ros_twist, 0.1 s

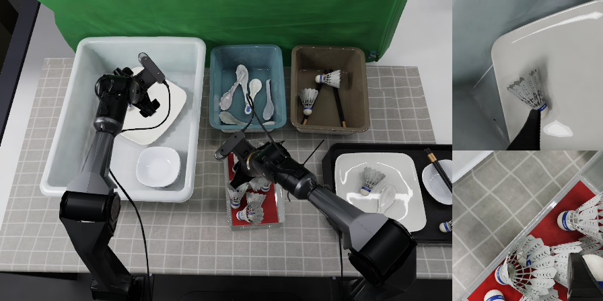R 305 -5 137, 28 27 -92, 75 -66 4, 18. L 499 274 187, 49 6 -87, -66 -63 -41, 78. Camera -16 -5 1016, 38 5 -92, 2 -100 -4

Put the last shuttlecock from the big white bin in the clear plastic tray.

right_twist: {linear: {x: -0.004, y: -0.003, z: -0.086}, angular: {x: -0.14, y: 0.14, z: 0.01}}
right_gripper: {position: 0.016}
left_twist: {linear: {x: 0.099, y: 0.159, z: -0.110}, angular: {x: -0.41, y: 0.12, z: 0.75}}
left_gripper: {position: 0.078}
